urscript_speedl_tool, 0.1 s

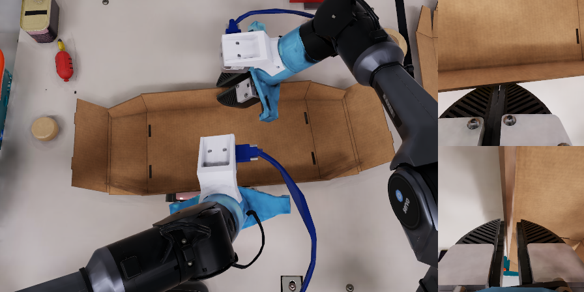R 7 624 275, -63 77 -5, 9 1 -100, 11. L 27 609 88, 21 92 32, 97 -23 2, 0. Camera 834, -1 96 27, 100 1 0

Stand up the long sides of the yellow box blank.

speedl(in_tool([0.019, 0.003, 0.020, 0.00, 0.00, 0.00]), a=5) # right
rq_move(228) # right
speedl(in_tool([0.112, -0.098, 0.000, 0.02, -0.03, 0.42]), a=5) # left
rq_move(146) # left
